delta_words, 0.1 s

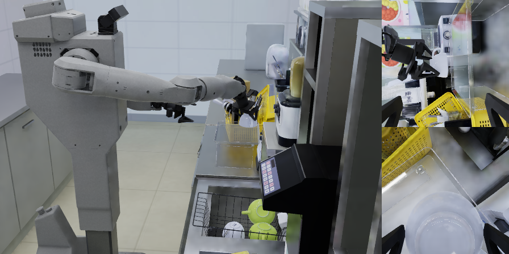R 291 687 2035, 36 87 35, 70 0 -71, 84. L 10 684 2092, 86 15 -48, -13 99 7, 89. Base. Head 0 55. Camera 915, 0 34 94, 100 0 0

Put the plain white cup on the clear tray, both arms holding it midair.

R right 4 down 2 near 2 tipaway 0 close 40 L right 1 up 1 tipaway 0 open 1 B500500501
